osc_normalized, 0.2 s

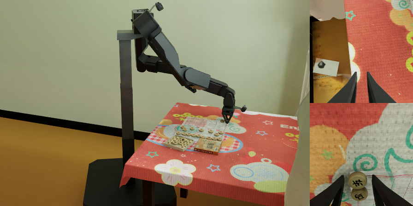R 617 -208 17, 0 -1 -100, -45 -89 1, 43. L 475 108 112, 47 -31 -83, -54 -84 0, 16. Base. Camera -36 -1969 797, 10 93 -34, 99 -11 0

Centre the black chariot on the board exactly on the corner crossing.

[0.000, 0.000, 0.000, 0.000, 0.000, 0.000, 0.56, 0.000, 0.000, 0.000, 0.000, 0.000, 0.000, 0.68, 0.000, 0.000, 0.000]
